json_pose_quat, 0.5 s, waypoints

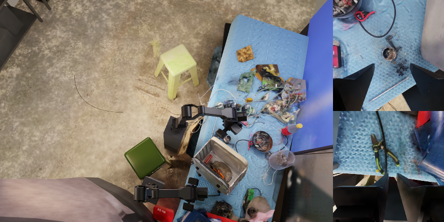R 253 -151 80, 23 -5 -97, 14 -99 8, 15. L 335 308 107, 31 -24 -92, -42 -90 9, 67. Camera 72 -128 1578, -11 27 -96, 92 38 0
{"right": {"position": [0.253, -0.151, 0.080], "rotation": [0.034, 0.990, 0.073, 0.115], "gripper": 0.015}, "left": {"position": [0.335, 0.308, 0.107], "rotation": [0.085, 0.959, -0.203, 0.180], "gripper": 0.067}}

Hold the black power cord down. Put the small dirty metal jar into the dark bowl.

{"right": {"position": [0.257, -0.143, 0.059], "rotation": [0.032, 0.990, 0.071, 0.116]}, "left": {"position": [0.344, 0.299, 0.079], "rotation": [0.060, 0.949, -0.257, 0.174]}}
